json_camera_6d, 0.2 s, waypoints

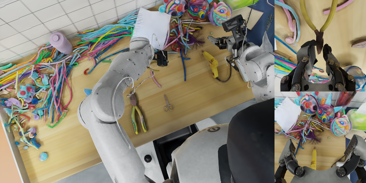R 342 -251 1022, -37 -68 63, 89 -45 3, 120. L 9 -116 1169, 0 11 99, 3 99 -11, 14. Camera 1218, 0 -10 -99
{"right": {"position": [0.342, -0.251, 1.022], "rotation": [-0.268, -0.574, -0.774, 0.891, -0.454, 0.029], "gripper": 0.120}, "left": {"position": [0.009, -0.116, 1.169], "rotation": [1.000, -0.026, -0.001, 0.026, 0.994, -0.107], "gripper": 0.014}}

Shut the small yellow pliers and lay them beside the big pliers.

{"right": {"position": [0.342, -0.251, 1.022], "rotation": [-0.268, -0.574, -0.774, 0.891, -0.454, 0.029], "gripper": 0.120}, "left": {"position": [0.019, -0.088, 1.156], "rotation": [0.966, 0.258, -0.031, -0.259, 0.960, -0.103], "gripper": 0.000}}
